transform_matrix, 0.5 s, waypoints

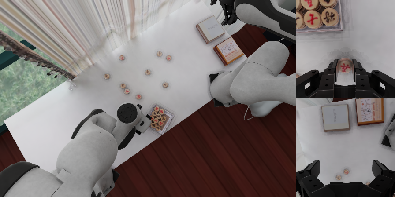R 272 -419 312, 0 1 -100, -99 15 0, 85. L 140 86 35, 0 0 -100, -35 94 0, 23. Camera 69 54 1061, 10 -8 -99, -56 -83 1
right matrix: -0.149 -0.989 0.001 0.272 -0.989 0.149 0.007 -0.419 -0.007 0.000 -1.000 0.312; gripper: 0.085
left matrix: -0.935 -0.354 0.001 0.140 -0.354 0.935 0.004 0.086 -0.002 0.003 -1.000 0.035; gripper: 0.023

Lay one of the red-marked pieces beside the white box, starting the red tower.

right matrix: -0.149 -0.989 0.001 0.273 -0.989 0.149 0.007 -0.419 -0.007 0.000 -1.000 0.312
left matrix: -0.936 -0.353 -0.001 0.140 -0.353 0.936 0.006 0.087 -0.001 0.006 -1.000 0.024; gripper: 0.042
